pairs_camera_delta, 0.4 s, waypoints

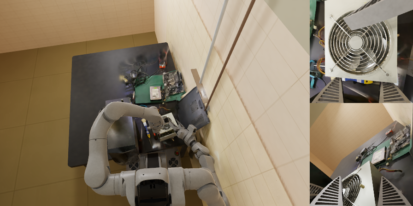R 136 141 1477, -54 -58 62, 72 7 69, 79. L 7 192 1478, 0 25 97, 35 91 -23, 79. Camera 1537, -2 -51 -86

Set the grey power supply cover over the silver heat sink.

R: position x=-8 y=-12 z=-16 rotation rx=-0.5 ry=-0.9 rz=-0.6 grip=-1 | L: position x=+7 y=-21 z=-17 rotation rx=+0.2 ry=+1.2 rz=-0.4 grip=+1
